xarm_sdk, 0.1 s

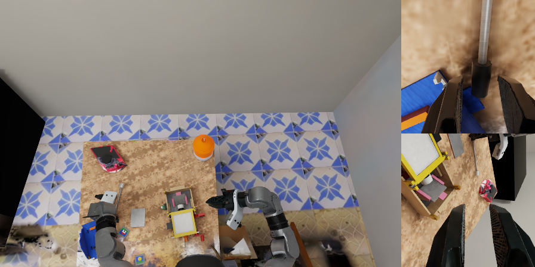R 269 -41 214, 3 87 -50, 23 48 85, 18. L 265 335 13, 3 -3 -100, -14 -99 3, 27. Camera 73 13 1146, 44 -3 -90, -3 -100 2
right.set_servo_cartesian([268.7, -41.1, 213.5, 120.6, -10.6, 172.1])
right.set_gripper_position(190)
left.set_servo_cartesian([265.0, 334.8, 12.7, 178.3, -1.7, -7.9])
left.set_gripper_position(277)

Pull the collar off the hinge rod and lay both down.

right.set_servo_cartesian([268.6, -40.9, 213.5, 120.7, -10.5, 172.1])
right.set_gripper_position(193)
left.set_servo_cartesian([264.0, 337.4, 12.5, 178.9, -1.6, -8.3])
left.set_gripper_position(0)
